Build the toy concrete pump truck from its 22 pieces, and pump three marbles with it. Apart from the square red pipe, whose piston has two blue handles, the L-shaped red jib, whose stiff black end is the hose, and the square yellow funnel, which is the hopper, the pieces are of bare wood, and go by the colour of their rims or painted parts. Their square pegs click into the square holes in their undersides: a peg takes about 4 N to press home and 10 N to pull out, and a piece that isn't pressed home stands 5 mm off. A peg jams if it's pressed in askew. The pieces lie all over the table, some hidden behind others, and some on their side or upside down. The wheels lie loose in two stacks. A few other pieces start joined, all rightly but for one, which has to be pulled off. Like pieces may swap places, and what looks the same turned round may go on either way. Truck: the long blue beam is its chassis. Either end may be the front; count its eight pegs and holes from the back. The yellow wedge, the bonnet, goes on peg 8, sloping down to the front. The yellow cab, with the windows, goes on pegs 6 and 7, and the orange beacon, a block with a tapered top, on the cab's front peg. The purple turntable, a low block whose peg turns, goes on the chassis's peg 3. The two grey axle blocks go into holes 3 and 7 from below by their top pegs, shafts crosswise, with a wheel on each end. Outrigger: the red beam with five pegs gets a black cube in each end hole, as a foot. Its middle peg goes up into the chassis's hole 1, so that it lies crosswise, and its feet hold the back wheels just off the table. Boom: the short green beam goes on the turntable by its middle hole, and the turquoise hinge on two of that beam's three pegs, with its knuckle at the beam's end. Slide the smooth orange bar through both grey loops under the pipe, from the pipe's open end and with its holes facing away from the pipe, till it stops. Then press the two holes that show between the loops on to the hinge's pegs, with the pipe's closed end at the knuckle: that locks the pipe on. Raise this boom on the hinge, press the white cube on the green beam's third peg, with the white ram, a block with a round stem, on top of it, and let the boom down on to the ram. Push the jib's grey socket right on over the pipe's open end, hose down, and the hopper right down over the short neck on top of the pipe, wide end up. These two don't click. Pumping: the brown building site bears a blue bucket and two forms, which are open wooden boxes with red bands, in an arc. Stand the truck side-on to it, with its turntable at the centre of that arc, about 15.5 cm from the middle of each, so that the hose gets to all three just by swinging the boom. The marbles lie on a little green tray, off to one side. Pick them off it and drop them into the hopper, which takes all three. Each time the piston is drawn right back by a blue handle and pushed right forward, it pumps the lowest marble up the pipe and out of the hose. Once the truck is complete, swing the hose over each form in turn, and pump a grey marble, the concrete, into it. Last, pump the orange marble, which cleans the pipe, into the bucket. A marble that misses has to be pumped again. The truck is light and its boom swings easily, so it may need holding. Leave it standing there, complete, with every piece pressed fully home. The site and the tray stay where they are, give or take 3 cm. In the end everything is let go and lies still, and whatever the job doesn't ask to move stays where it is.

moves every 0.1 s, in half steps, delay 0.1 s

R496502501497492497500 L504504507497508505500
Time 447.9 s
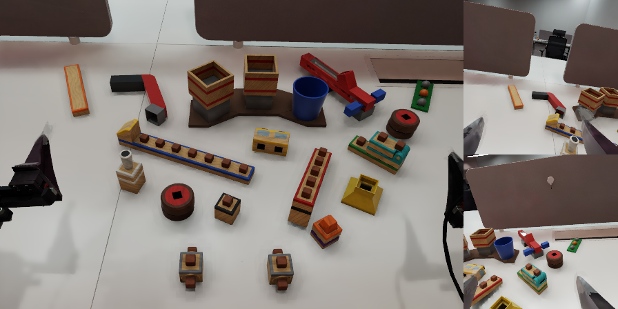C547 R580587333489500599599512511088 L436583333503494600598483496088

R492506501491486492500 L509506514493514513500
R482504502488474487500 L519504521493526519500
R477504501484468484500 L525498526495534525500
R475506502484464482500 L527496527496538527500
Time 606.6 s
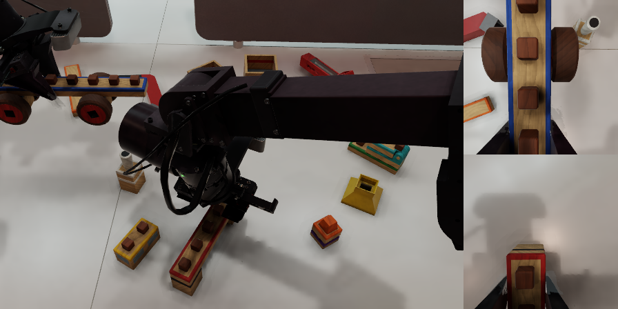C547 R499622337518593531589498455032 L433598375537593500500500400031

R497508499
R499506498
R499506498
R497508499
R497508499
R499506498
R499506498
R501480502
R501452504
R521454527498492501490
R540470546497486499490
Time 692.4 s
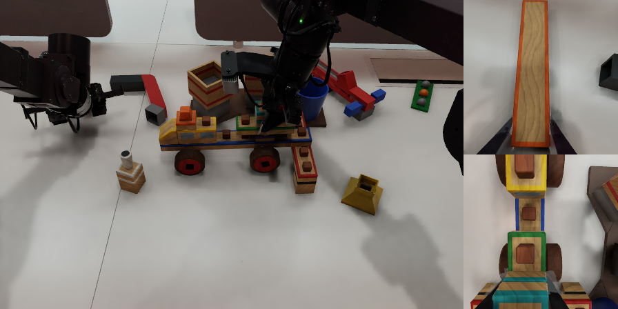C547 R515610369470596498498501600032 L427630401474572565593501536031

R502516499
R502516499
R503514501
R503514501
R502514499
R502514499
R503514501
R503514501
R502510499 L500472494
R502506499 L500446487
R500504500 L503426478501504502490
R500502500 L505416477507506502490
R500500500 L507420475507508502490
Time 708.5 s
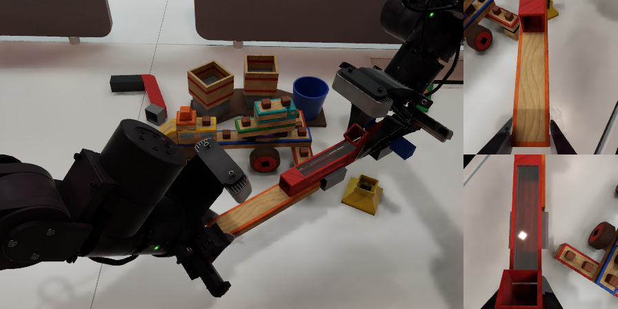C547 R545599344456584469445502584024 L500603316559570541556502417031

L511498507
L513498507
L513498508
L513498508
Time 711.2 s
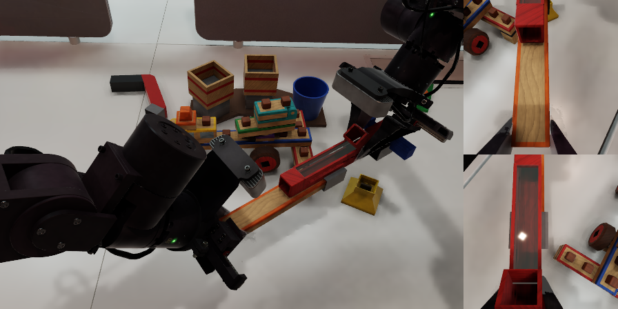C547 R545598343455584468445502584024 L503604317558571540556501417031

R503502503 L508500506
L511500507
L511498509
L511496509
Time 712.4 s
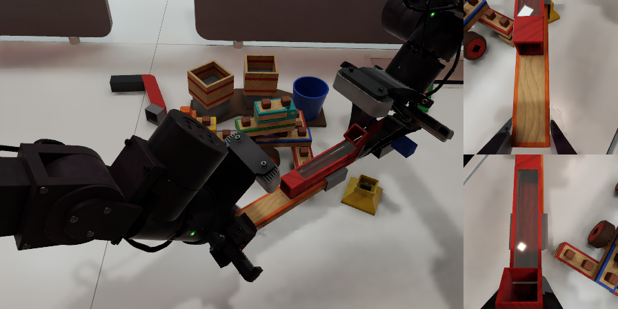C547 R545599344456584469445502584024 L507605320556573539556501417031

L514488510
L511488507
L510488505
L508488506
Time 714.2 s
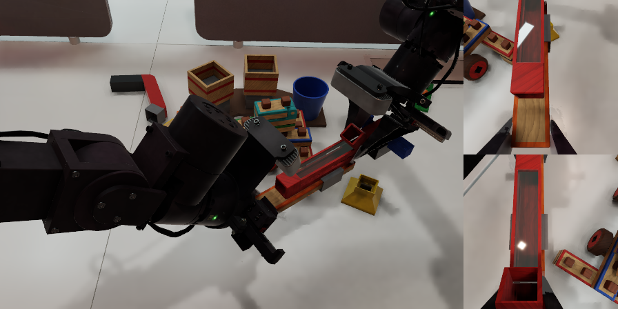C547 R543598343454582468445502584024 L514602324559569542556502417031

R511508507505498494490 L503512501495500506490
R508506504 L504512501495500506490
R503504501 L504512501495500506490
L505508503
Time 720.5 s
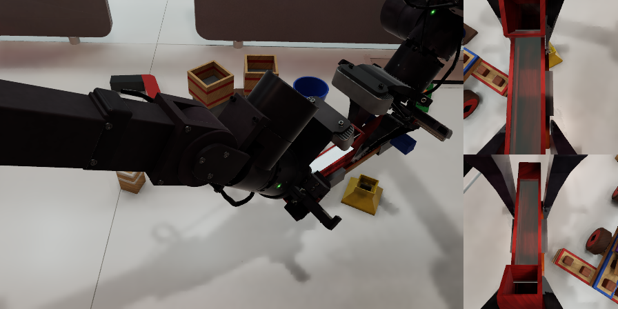C547 R543597343454583468445501583024 L529604334557571541556502417031

R510510505502500493490 L503492503
R510510505502500493490 L503492501
R510510505502500493490 L503494501
R508510506503500495490 L500500500500500500490
R508508504503500495490
R508508504503498495490
R508508504503498495490
R508506504503498495490
R508506504503498495490 L500498500500500500523
R508506504 L500498500500500500523
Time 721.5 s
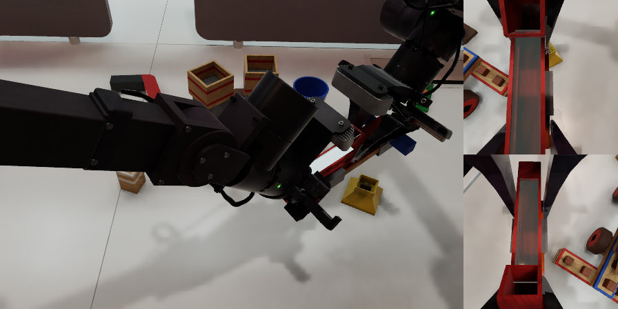C547 R544598343455584468444502583024 L530604335558570541556502417034

L497502499500500500519
R481482492495502512490 L484530490493500511500
R480480490496502514490 L482534489492500513500
R483482493497502511490 L487524493494500508500
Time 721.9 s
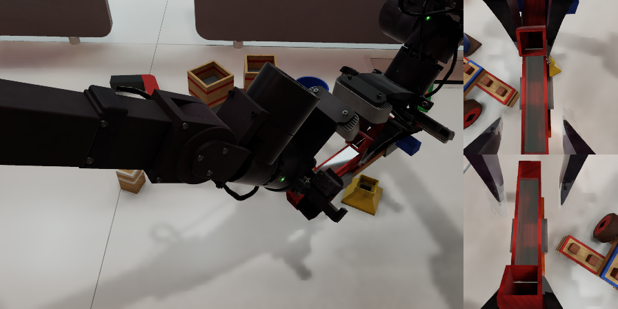C547 R546600344459586469444504583024 L530602335559568542556502417053

R491488497498502507490 L492516496497500505500
R495494497 L496510499
R497496499 L498504501
L477492486498500501505
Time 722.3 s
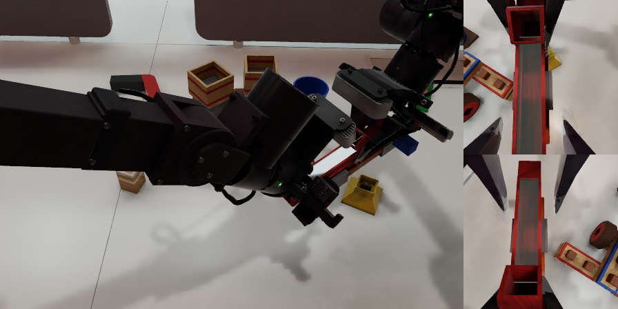C547 R545599344457584468444503583024 L530603334558570541556502417053

L455480472500500500505
L439476473503496497500
L433480481505490496500
L431486486505488496500
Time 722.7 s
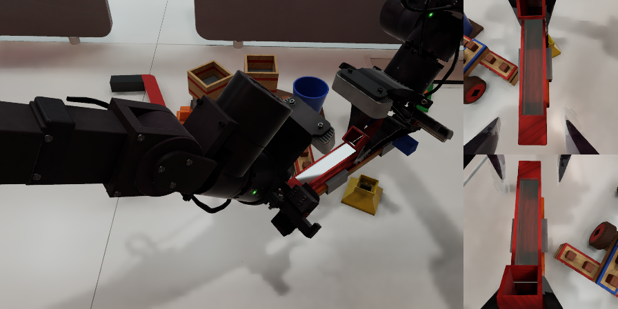C547 R545599344456584468445503583024 L519600329558569543557503418057

L429492500508484491500
L426502511511478488500
L428504519515476487500
L431500522515476487500
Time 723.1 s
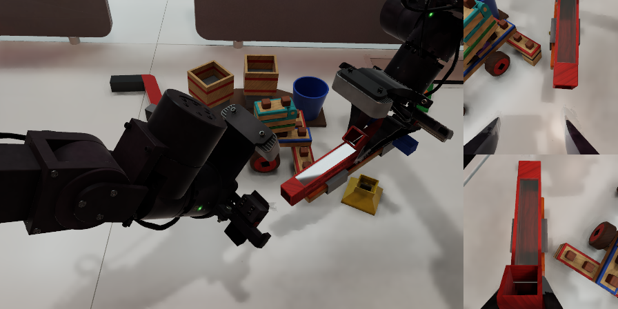C547 R545599344456584468445503583024 L504601329555564553567505426057

L430500524514476485500
L432500524514476485500
R491496505500504500490 L431502522517476486500
R485492511500506500490 L431500522517476486500
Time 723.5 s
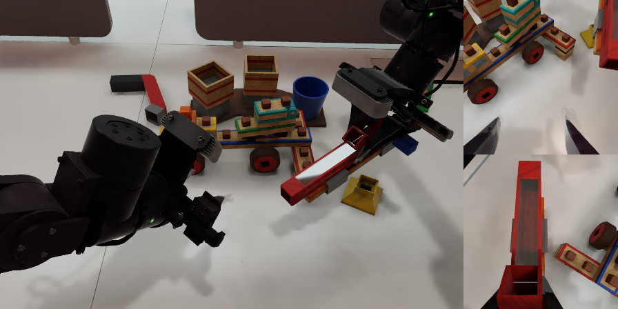C547 R545598344456584469445503584024 L490603332550555566577505437057

R481490512500508500490 L431500522517476486500
R476492516499512498490 L432500524516476484500
R471492520499516498490 L430502524514476485500
R467490523499516498490 L431502522515478487500
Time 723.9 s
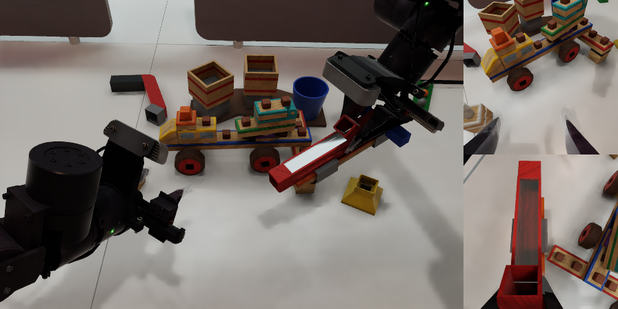C547 R540595347455585473451502587024 L475606336541546579588504452057

R468490525499516498490 L438512522515482487500
R468490525499516498490 L443520524515484487500
R466490525499518498490 L446522528515486489500
R466490525499518498490 L462528531512492492500
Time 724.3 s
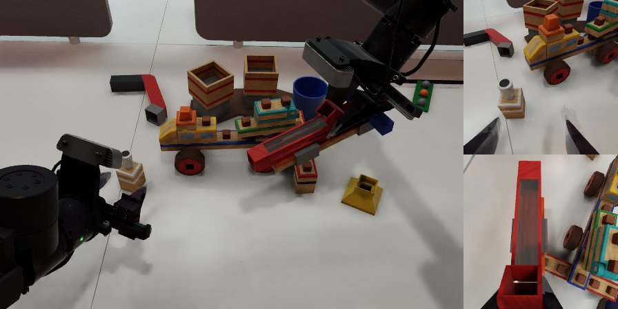C547 R534592351453586478460502592024 L462612340532539586594501465057

R467492527500516500490 L479538534511498494500
R469492529500516500490 L486542536511502494500
R481498521499510498490 L494510527513502496500
R475498527499510498490 L502482514515504495500
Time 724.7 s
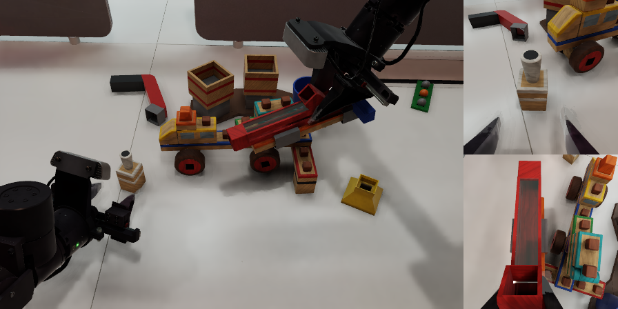C547 R529589355452586482469502595024 L458623345531538587594500467058

R467496540499514498490 L504482505510502497500
R464500545501514497490 L503492501
R473506540499512496490 L502494499
R482508535499510496490 L502496499
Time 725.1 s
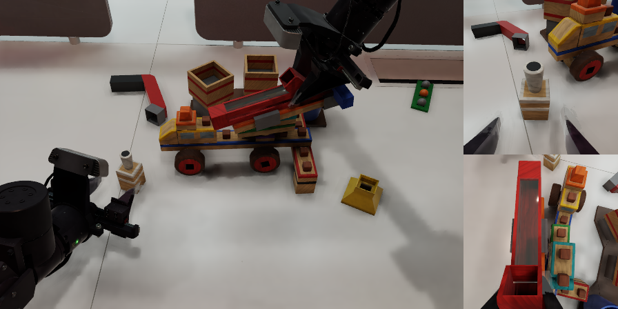C547 R522588362450585486476502597024 L458621346532535588594500466058

R492510521501506496490
R493508519501506496490
R490506522501504497490
R492508521501504497490
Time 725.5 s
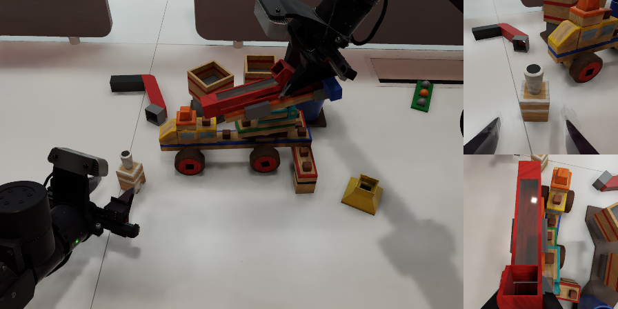C547 R520587366450586487480503598024 L458620346532534588594500466058

R493510517
R492508515501504496490
R494508514498504494490
R496510514501504497490
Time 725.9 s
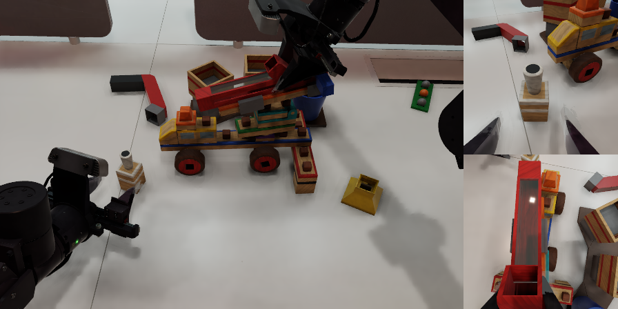C547 R518588368449586490482502598024 L458620346532534588594500466058

R497510511
R500510506
R501508504
R501508504
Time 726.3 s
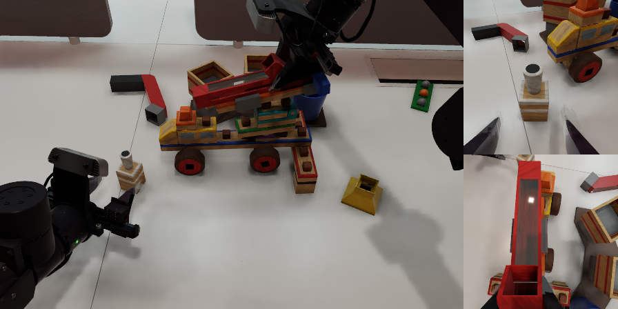C547 R518588369449585490483501599024 L458620346532534588594500466058

R501508504
R501508504
R503506501
R501504502
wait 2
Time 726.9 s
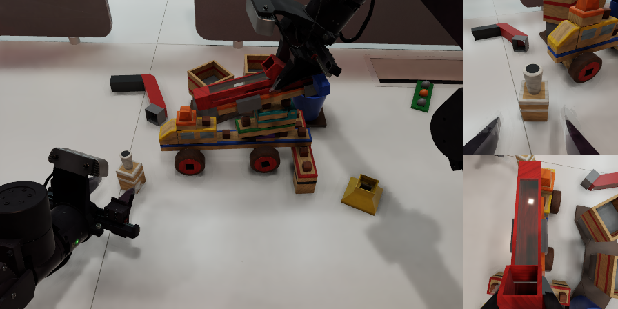C547 R518589369450586490483501599024 L458620346532534588594500466058

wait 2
R501500502501500502490 L505506515
R501500502499500504490 L511514528
R499494503501500508490 L512512532502502499500
R499490503502500508490 L510506526
R496492501501500508490 L508504518
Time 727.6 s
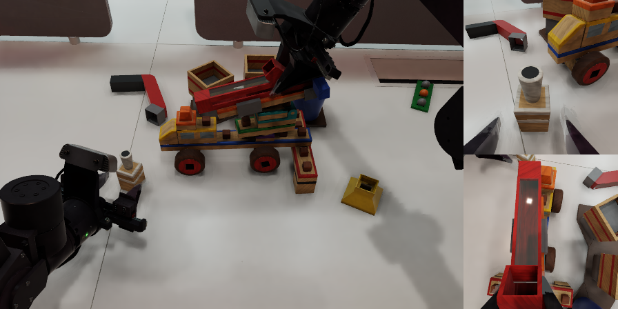C547 R518590369449585489484503599024 L460624351532535588594500465058

R496494501501500508490 L507504515
R496492499500500506490 L505502509
R496492501501500508490 L505502509
R497496499499500509490 L504504511
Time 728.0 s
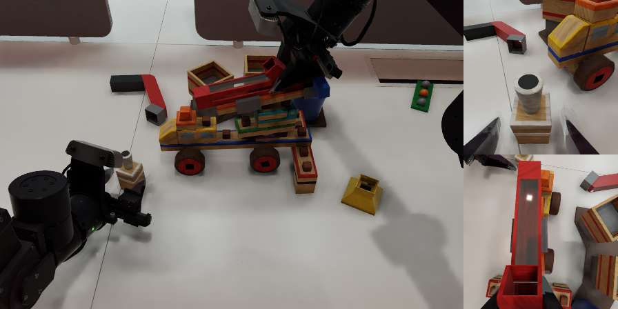C547 R518589369446584489484502599024 L461624353533534588594500465058

R498500501499500509490 L504504513
R499498503501500508490 L504502511
R498498501500500513490 L502502508
R498498501499498515490
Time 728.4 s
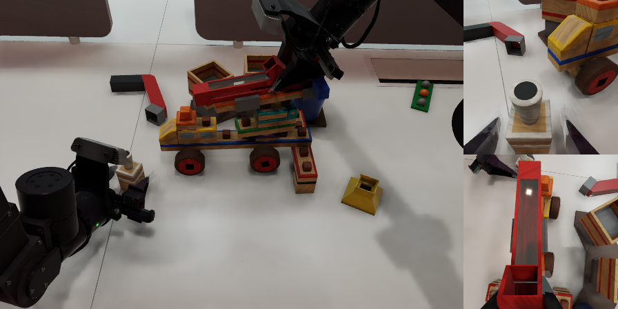C547 R518589369442581489484503599024 L462625356533534588594500465058

R497498503499498511490 L500500500500500500460
L500498500500500500460
L500498500500500500460
L500500500500500500470
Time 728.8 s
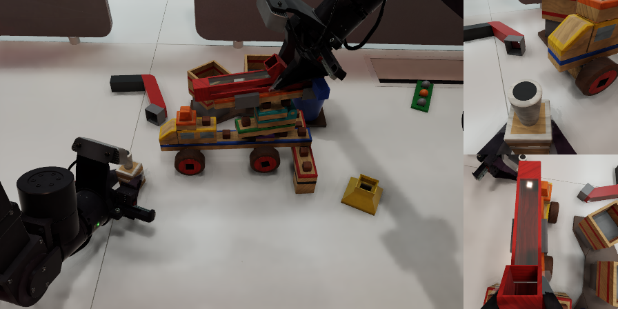C547 R518589370439578489484502599024 L462625356533534588594500465031

L500500500498500501470
L500500500498500501470
hold
hold
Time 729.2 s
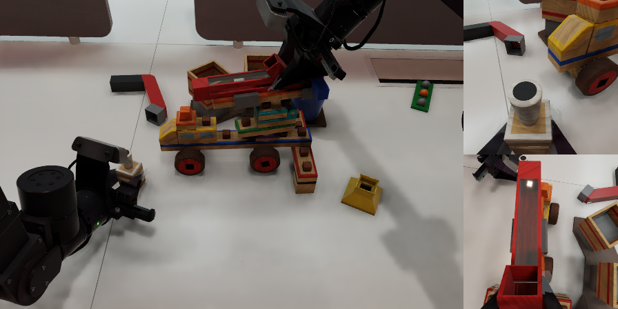C547 R517589370438578488484502599024 L462625356533535588594500465031

hold
hold
L505478490
L513458481
L526440471500496500490
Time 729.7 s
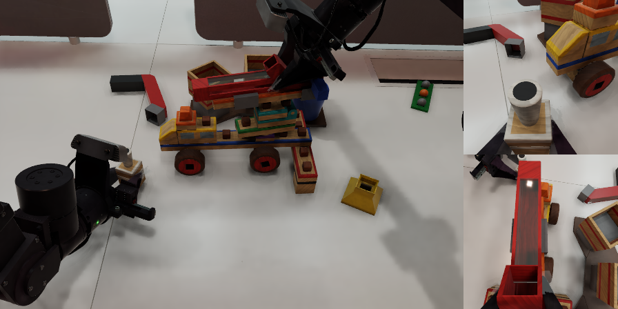C547 R517589370438578488483502599024 L463620354533533588594501465031

L535438464496490501490
L549448470494476502490
L558464479492464502490
L557472488494460502490
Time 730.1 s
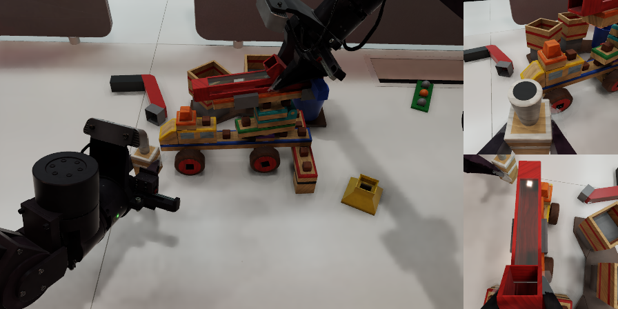C547 R517589370438578488483502599024 L475607348525533591596501473031

L550474492496458501490
L528486495496468501490
L530484497498470501490
L545480496498466501490
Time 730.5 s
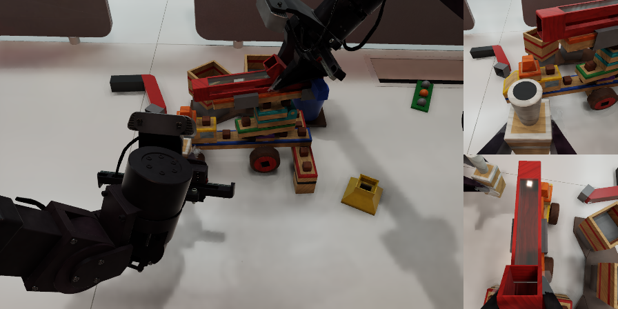C547 R517589370438578488483502599024 L485603347506534594600501493031

L541482496500474500490
L536488501501476502490
L544490507501478502490
L550488505501480502490
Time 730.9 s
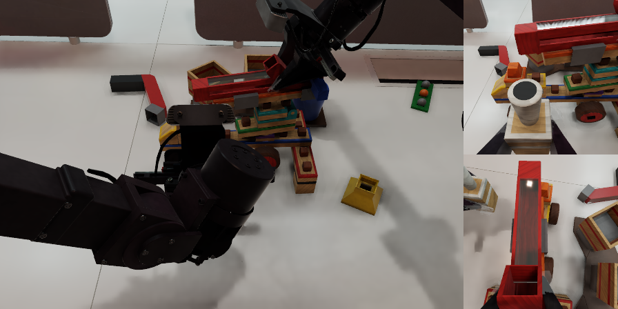C547 R517589370438578488483502599024 L497599348494534594600500507031

L524494503501486502490
L515498508501490504490
L519498513501494504490
L521498512
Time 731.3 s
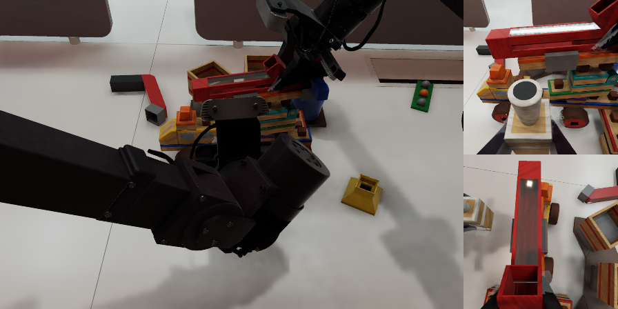C547 R517589370438578488483502599024 L504599350489535593599500512031

L516498510
L513498508
L511496507
L508496506
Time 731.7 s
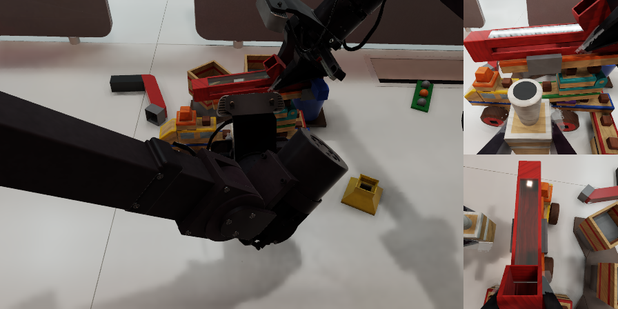C547 R517589370438578488483502599024 L507599351489535593599500512031

L508498506
L508498506
L506498505
L499496503
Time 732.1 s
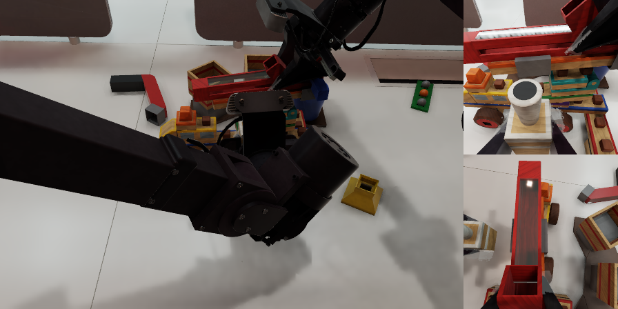C547 R517589370438578488483502599024 L509599352489535593599500512031

L496496501
L496496501
L496496501
L494498502
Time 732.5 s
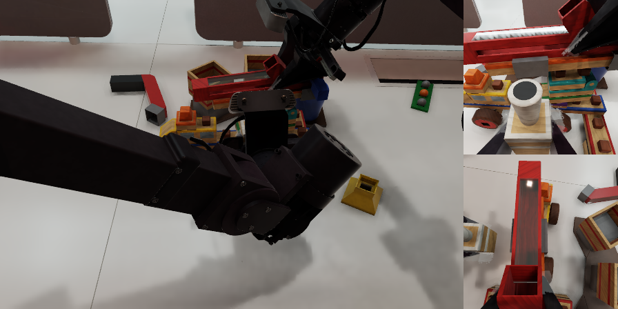C547 R517589370438578488483502599024 L509599352489535593599501512031

L494498502
L496498501
hold
hold
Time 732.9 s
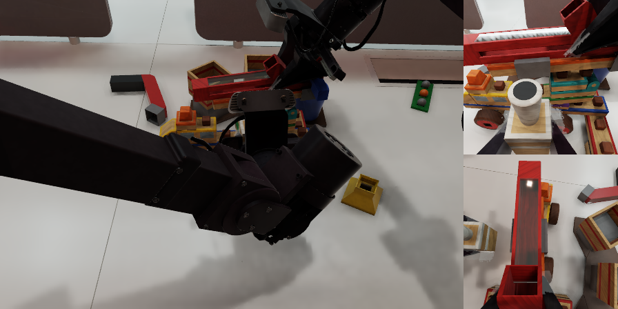C547 R517589370438578488483502599024 L509598352487534593599501513031

hold
hold
R502502499
R504506501
R506504500
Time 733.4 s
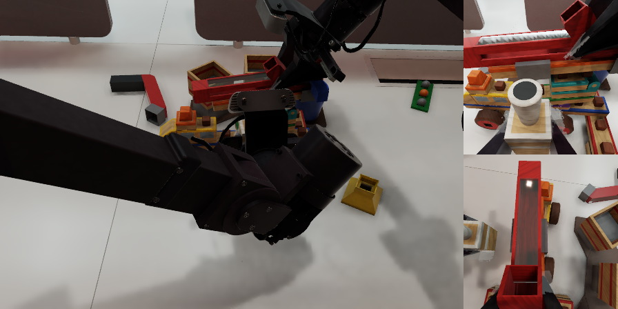C547 R517590369439578487483503599024 L509598352487534593599502513031

R507502502
R505498503
R504496501
R503496501
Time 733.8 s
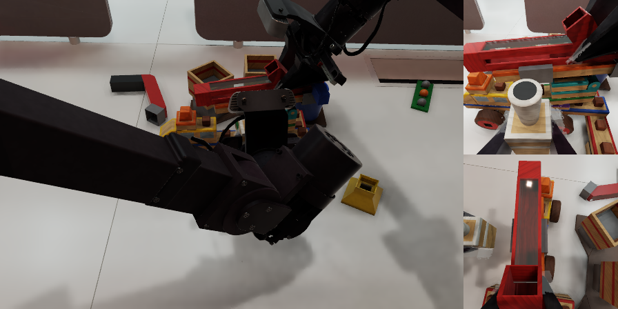C547 R518591369438578487483503599024 L509598352487534593599502513031

R503496501
R503496501
R503496501
R503496501
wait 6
R499502498
R499504498
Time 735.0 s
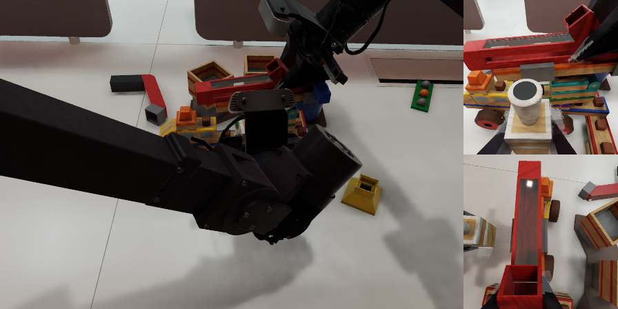C547 R518591370438578488483502599024 L509598352487534593599502513031

R500506500
R498508501
R498508501
R501508502
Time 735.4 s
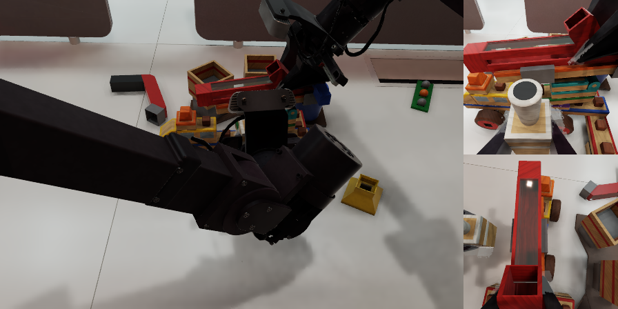C547 R518591369438578488483502599024 L509598352487534593599502513031

R500508500
R500508500
R498506501
hold
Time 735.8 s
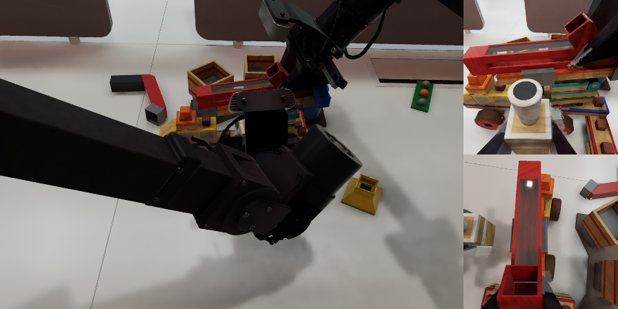C547 R518592369438578488483502599024 L509598352487534593599502513031

R496502501
R496502499
R494502500
R491504499
R493504498
R496504499
